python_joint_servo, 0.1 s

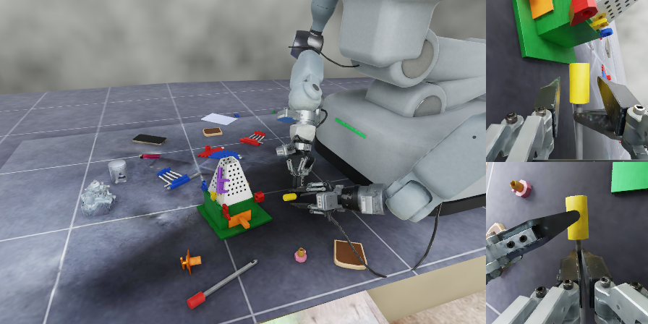R joints -60 66 -33 93 66 -25 28, 254 93 74, 26 51 -82, 32 -85 -42, 6. L joints 59 -44 48 -69 -109 -19 42, 282 112 81, 63 -71 -32, -7 -46 88, 35. Camera 642 747 584, -28 -83 -48, -95 31 0
right.servo_j([-1.052, 1.145, -0.573, 1.630, 1.155, -0.443, 0.486])
right.gripper.move(0.006)
left.servo_j([1.025, -0.767, 0.846, -1.204, -1.904, -0.339, 0.734])
left.gripper.move(0.035)

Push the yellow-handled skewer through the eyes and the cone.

right.gripper.move(0.000)
left.servo_j([1.015, -0.779, 0.846, -1.196, -1.899, -0.334, 0.723])
left.gripper.move(0.030)
